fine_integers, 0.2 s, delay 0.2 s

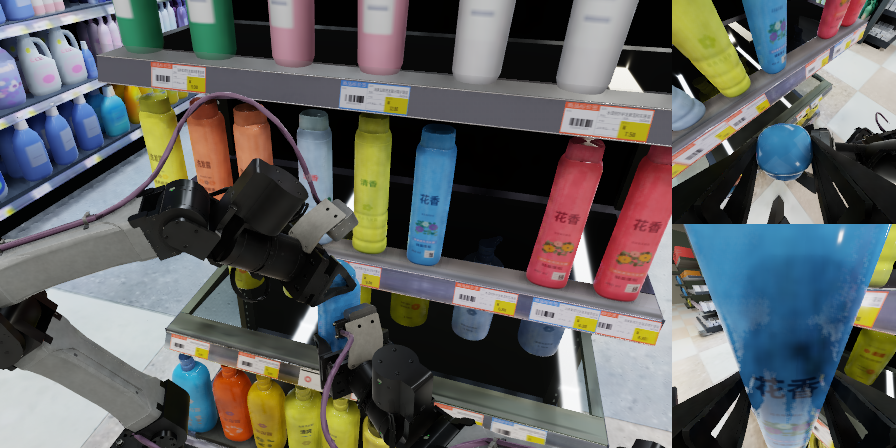R 185 4 209, 73 69 -6, 69 -73 1, 61. L 178 3 335, 60 -53 -61, -65 -76 1, 50. Camera -325 -160 765, 80 26 -55, 31 -95 0
18491,407,20857,-18327,-7410,-17410,6051,17794,345,33546,24025,-8863,11845,5043

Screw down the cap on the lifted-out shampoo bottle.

17856,954,21968,-15961,-9432,-15803,1995,17523,160,32831,21996,-11704,10690,1011
